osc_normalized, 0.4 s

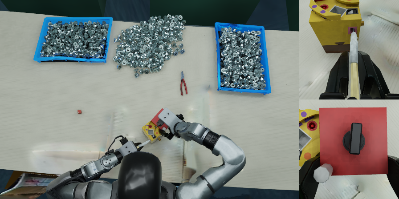R 281 -74 111, 32 38 -87, 78 -63 1, 72. L 187 32 80, 51 -71 -49, -82 -58 -1, 10. Camera 42 -8 1158, 31 1 -95, 7 -100 1

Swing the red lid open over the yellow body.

[0.005, 0.008, 0.012, 0.000, -0.009, 0.002, 0.23, -0.046, 0.168, -0.034, 0.003, 0.009, 0.078, 1.00]
